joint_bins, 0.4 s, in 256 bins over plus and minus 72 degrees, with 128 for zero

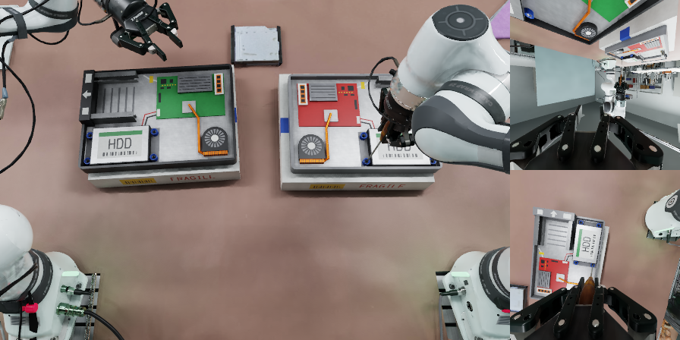R joints 41 -26 2 -150 0 124 124, 285 -259 254, -1 0 -100, -98 -18 1, 24. L joints 31 51 -54 -93 -36 83 -61, 455 203 328, -71 -71 -4, 71 -71 0, 40. Camera -95 19 1042, 35 0 -94, 0 -100 0

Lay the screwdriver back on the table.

128 128 128 128 128 128 128 0 128 128 128 128 128 128 128 114
